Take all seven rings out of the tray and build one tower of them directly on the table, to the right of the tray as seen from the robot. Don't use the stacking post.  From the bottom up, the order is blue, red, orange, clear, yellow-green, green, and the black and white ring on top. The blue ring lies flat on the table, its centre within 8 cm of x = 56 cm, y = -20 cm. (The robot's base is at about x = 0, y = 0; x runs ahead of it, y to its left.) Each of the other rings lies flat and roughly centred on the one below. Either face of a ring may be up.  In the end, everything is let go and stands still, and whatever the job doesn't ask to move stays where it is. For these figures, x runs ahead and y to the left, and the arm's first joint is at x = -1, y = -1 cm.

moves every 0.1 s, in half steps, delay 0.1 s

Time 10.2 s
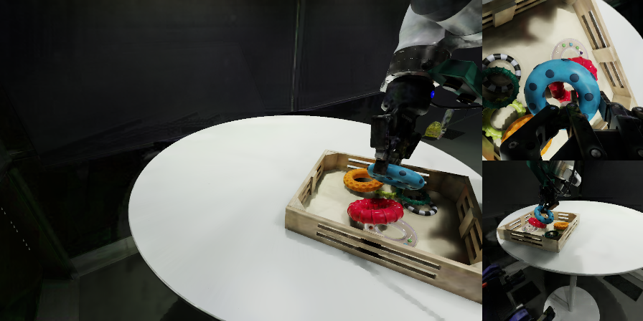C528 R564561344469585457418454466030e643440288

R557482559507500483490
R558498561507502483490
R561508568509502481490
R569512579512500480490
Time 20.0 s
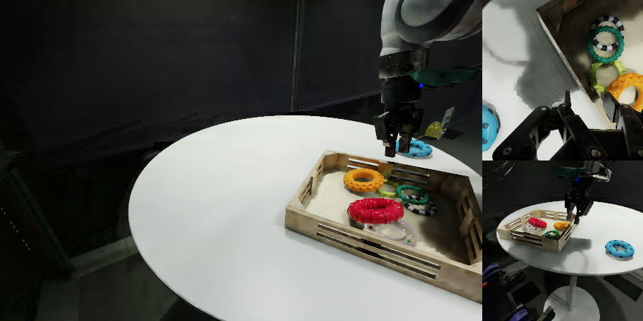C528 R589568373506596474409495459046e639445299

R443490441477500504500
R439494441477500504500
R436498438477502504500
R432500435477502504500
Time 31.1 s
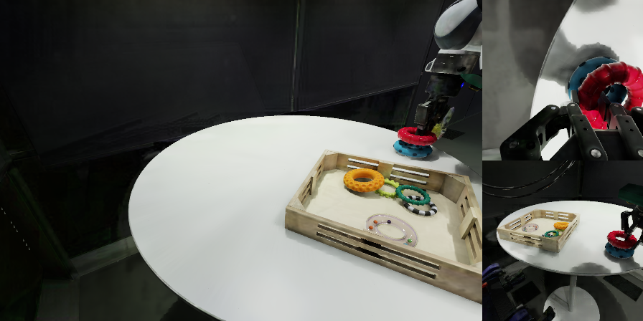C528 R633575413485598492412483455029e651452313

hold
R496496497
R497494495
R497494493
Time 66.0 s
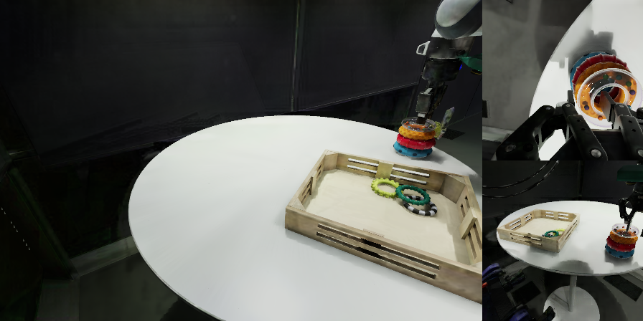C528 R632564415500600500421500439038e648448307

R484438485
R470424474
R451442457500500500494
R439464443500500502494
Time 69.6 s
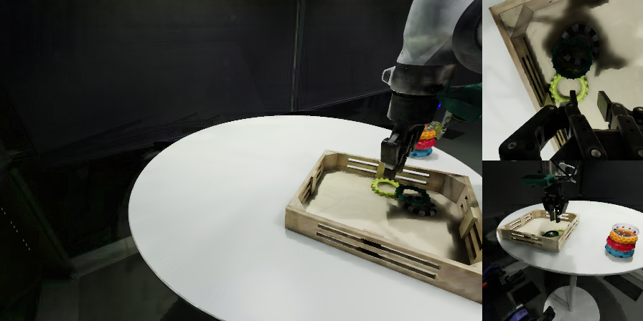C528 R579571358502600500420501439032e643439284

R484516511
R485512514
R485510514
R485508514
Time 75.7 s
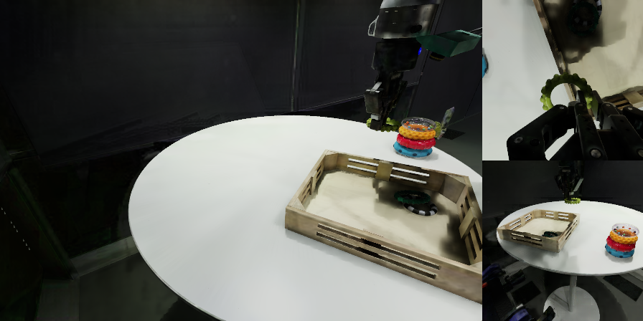C528 R575549375500600500420500440014e644439285

R552500540
R554500542
R564500550
R552500542
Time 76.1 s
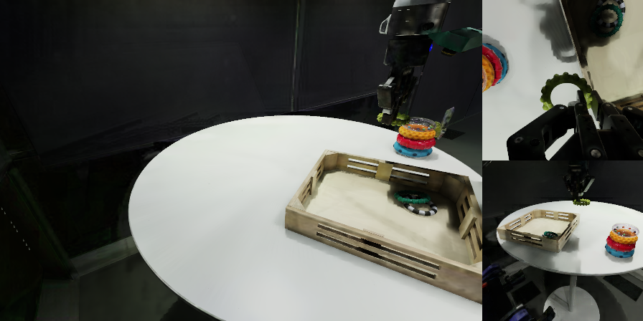C528 R585549381500600500420500440014e646439286

R555502546
R556506549
R566508554
R551510546
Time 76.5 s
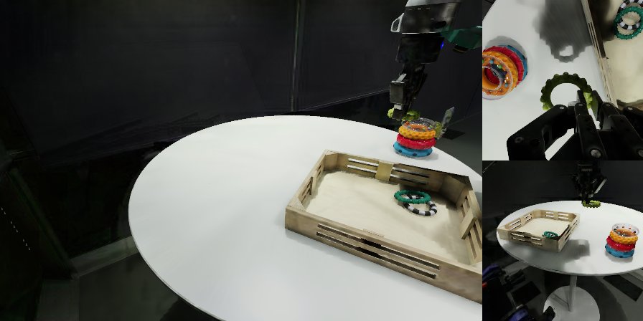C528 R594548387500600500420500440014e647439287

R552514550
R554516552
R563518560
R548516551
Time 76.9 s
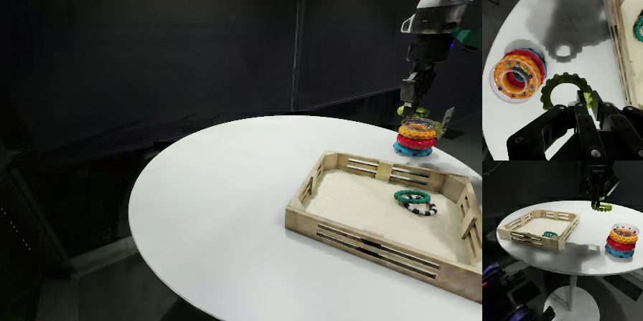C528 R604549393500600500420500440014e648440290

R549520553
R548522551
R546522551
R539520545
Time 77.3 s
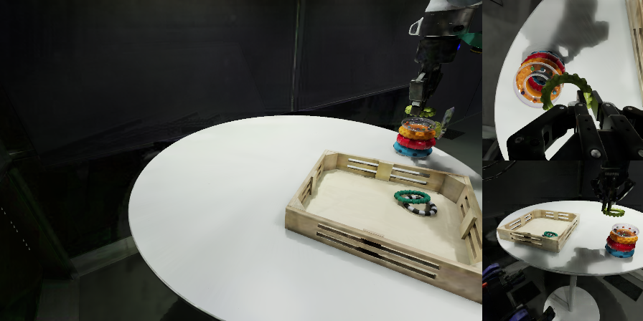C528 R613551399500600499420500440014e649441293

R529522542
R522524538
R516526535
R513526533
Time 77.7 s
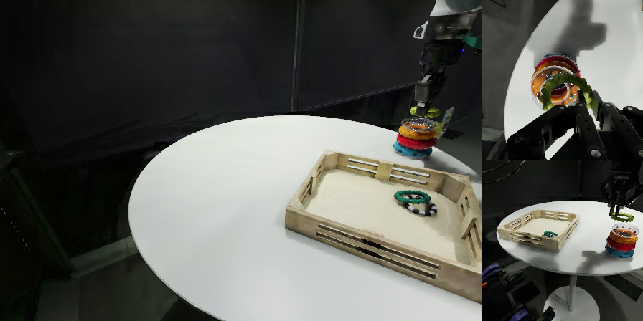C528 R619553402500600498420499440014e649442295

R511524532
R507518530
R501520527
R498522524
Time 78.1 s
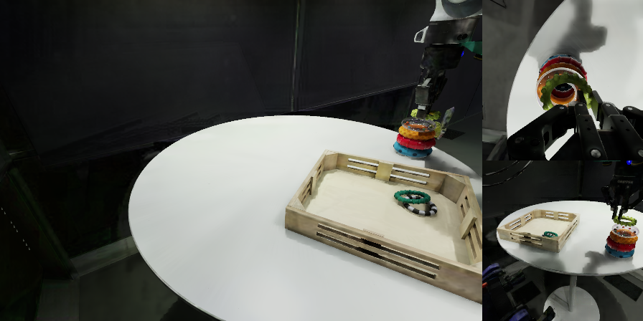C528 R621555404500600498420499440014e649443297

R496526522
R497524520
R497520520
R497514518
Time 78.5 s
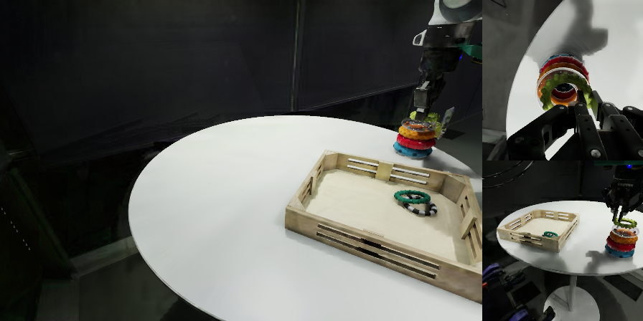C528 R621557404500600498420499440014e648443298

R497510518
R497510518
R497508518
R498510514
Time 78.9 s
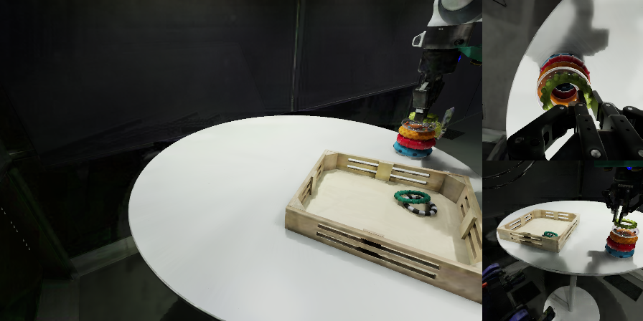C528 R621558405500600499420499440014e648443299

R500508510
R501504506
hold
hold
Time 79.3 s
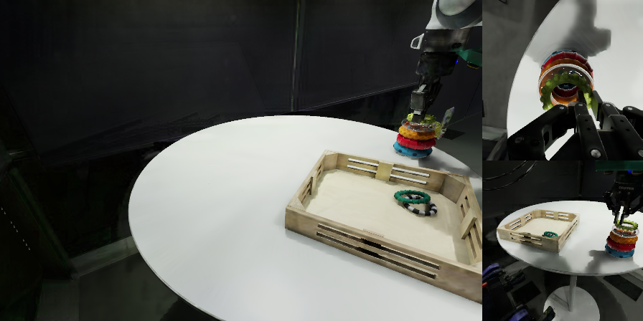C528 R621559406500600500420500440014e648444300

hold
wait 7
R498502498
R498504498
R498504498498500502516
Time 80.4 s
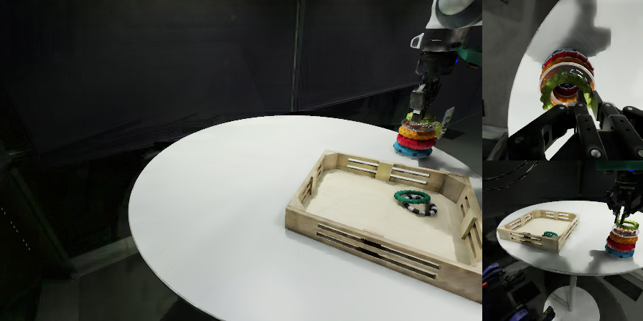C528 R621559407500600500420500440014e648444300

R498504498498500502516
R500504498498500500516
R500504498498500500508
R500504498
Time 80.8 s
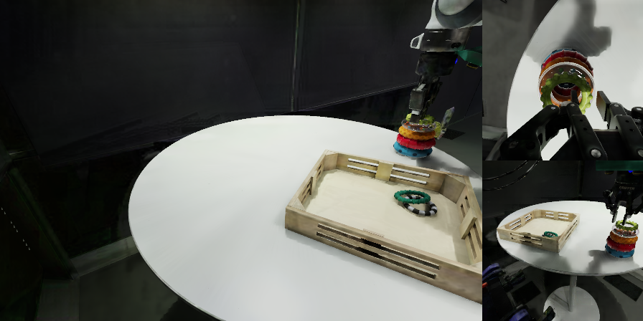C528 R620559407500600500420500440029e648444300

hold
hold
hold
hold
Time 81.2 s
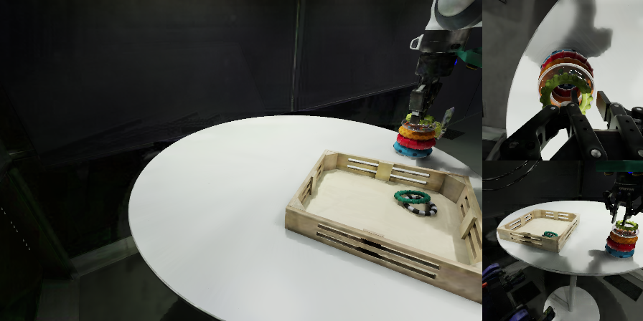C528 R621560406500600499420500440030e648444300

hold
hold
R500476500
R502456500
R489448480498488502500
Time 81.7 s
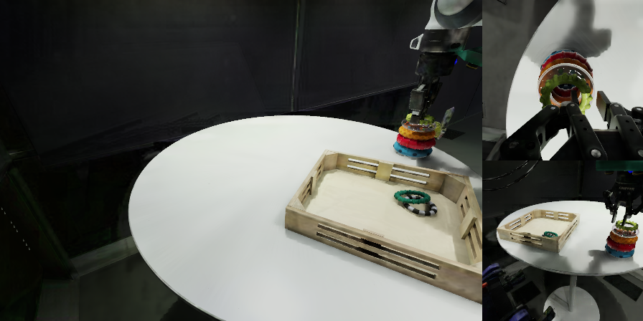C528 R621559407500600499420499440030e648444300

R477444455496474501500
R464464429493464503500
R452484412491458503500
R461500420493466503500
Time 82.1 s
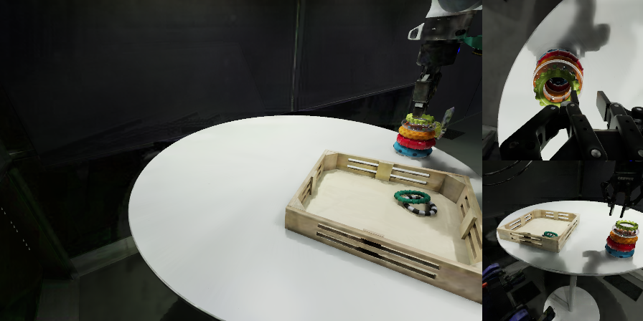C528 R618553403500600496428497431030e648443297

R462512414491462503500
R465516411491458505500
R462518406489454504500
R460516404489450504500
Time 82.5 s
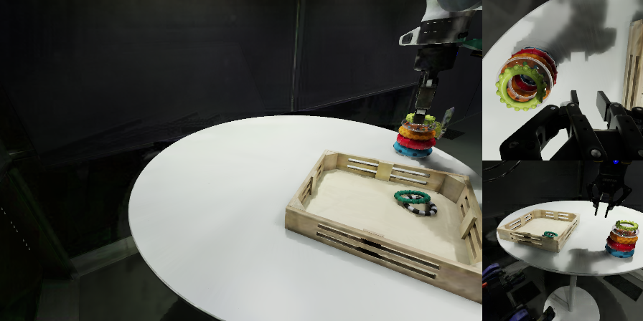C528 R611555393500599490444492418030e648441294

R458516403489450504500
R460514404491448505500
R460516404491448505500
R462516404491448505500
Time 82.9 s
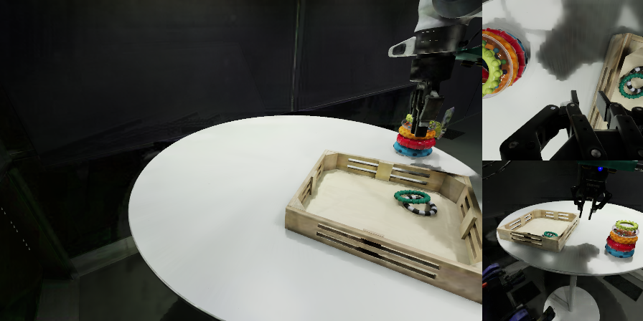C528 R605559382501599484464485408030e647441293

R462516402489450504500
R462516402489450504500
R462518402491450505500
R463518408491454505500
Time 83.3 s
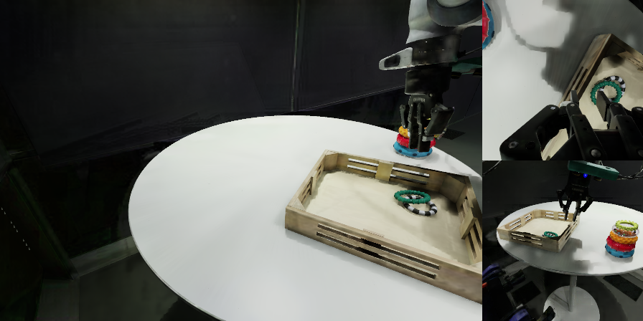C528 R597563368505597477493477403030e645440291

R473514422493464503500
R479510433495472503500
R484508442498478502500
R489506449500482502500
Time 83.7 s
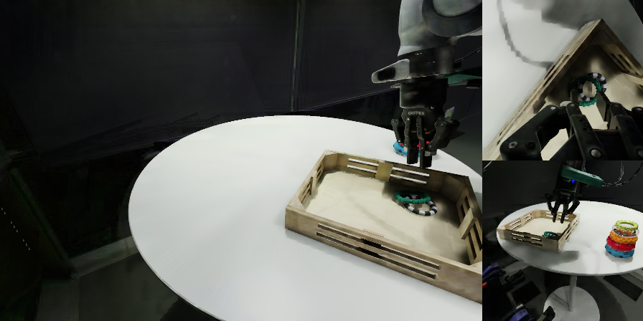C528 R592566358508596473512473405030e644440290

R490506454500484502500
R493504460502486502500
R497500471502492502500
R498500475504494503500
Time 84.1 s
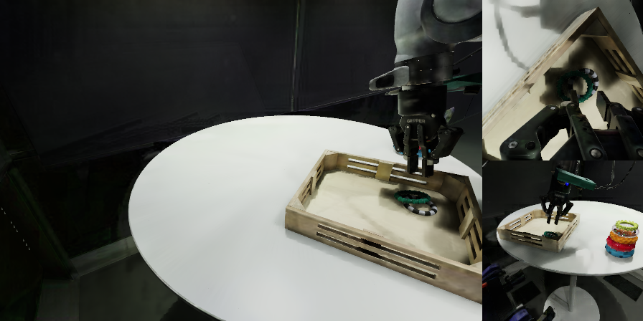C528 R590568353510595472520470407030e643440289

R500502478
R498506477
R496508475
R496508477506498503500
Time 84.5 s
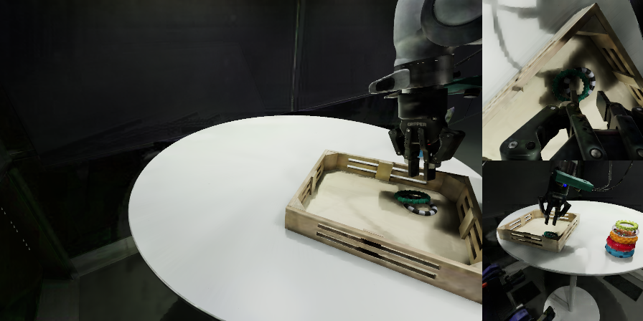C528 R589569351511595471522469407030e643440289

R497504483506498503500
R498502487506498503500
R499500492506500503500
R499500494508500503500
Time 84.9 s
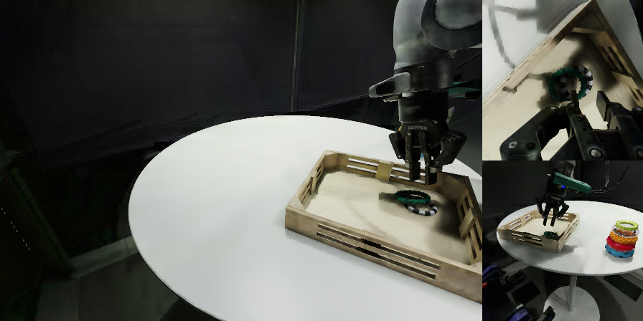C528 R589570349511595471522469408030e643440289

R499500494508500503500
R499500494508500503500
R501498492
R501496494
R503494496
